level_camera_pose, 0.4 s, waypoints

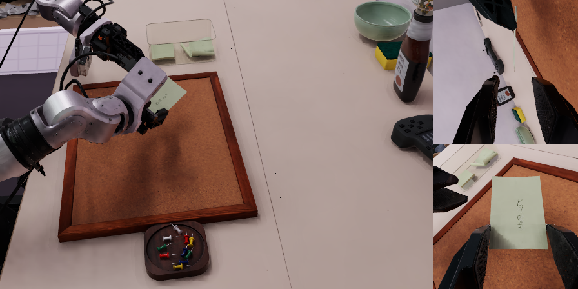R -117 512 710, 34 42 84, 77 39 -51, 50. L -141 483 782, 77 38 -51, -19 90 39, 29. Camera 592, -1 65 76, 100 1 0
R471628427534542584577539449050 L465621446577538449481590539029

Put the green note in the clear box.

R471627427536541584577537448045 L465621446577538450481590539030
